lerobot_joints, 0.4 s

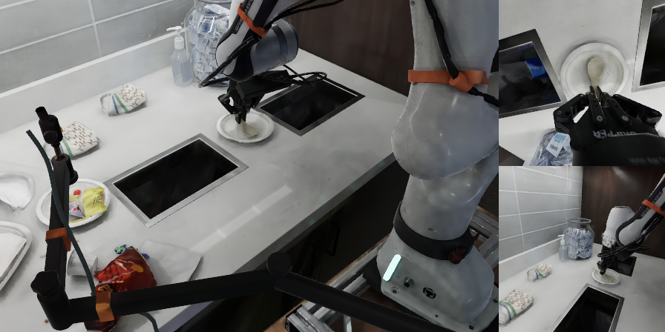R joints -4 25 0 -128 0 161 7, 575 -45 25, 11 -2 -99, 19 98 0, 11. Camera -218 600 726, 58 -49 -65, -64 -77 1
{"j1.pos": -4.4, "j2.pos": 25.4, "j3.pos": 0.1, "j4.pos": -127.6, "j5.pos": -0.3, "j6.pos": 160.7, "j7.pos": 6.5, "grip.pos": 12}

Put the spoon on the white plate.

{"j1.pos": -4.3, "j2.pos": 25.8, "j3.pos": -0.1, "j4.pos": -127.2, "j5.pos": -0.7, "j6.pos": 160.8, "j7.pos": 6.9, "grip.pos": 0}
